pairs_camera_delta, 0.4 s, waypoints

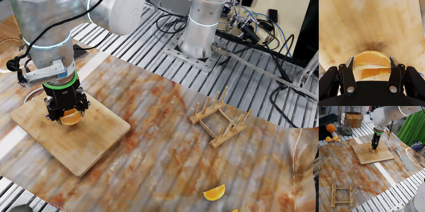R -282 37 851, -10 60 79, -87 33 -36, 66. Camera 771, 10 -61 -79

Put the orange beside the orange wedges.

position x=+1 y=-18 z=-32 rotation rx=-0.7 ry=-0.2 rz=+0.1 grip=+1
